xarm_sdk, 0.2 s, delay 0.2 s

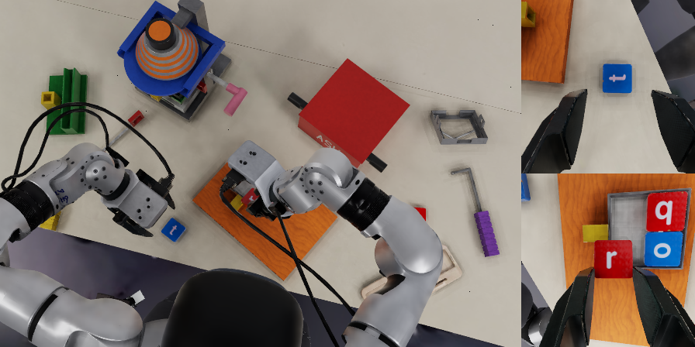R 239 7 62, 0 35 -94, 86 -48 -18, 29. L 181 160 47, -24 -53 -81, -91 42 -1, 52. Camera 85 -28 911, 23 5 -97, 21 -98 0
right.set_servo_cartesian([239.5, 6.6, 62.0, -169.0, -17.7, 57.6])
right.set_gripper_position(305)
left.set_servo_cartesian([180.8, 160.4, 46.7, -179.4, -35.5, -115.0])
left.set_gripper_position(538)

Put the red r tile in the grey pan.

right.set_servo_cartesian([246.5, 10.7, 64.0, -169.7, -18.0, 58.2])
right.set_gripper_position(180)
left.set_servo_cartesian([180.8, 160.4, 46.7, -179.4, -35.5, -114.9])
left.set_gripper_position(547)
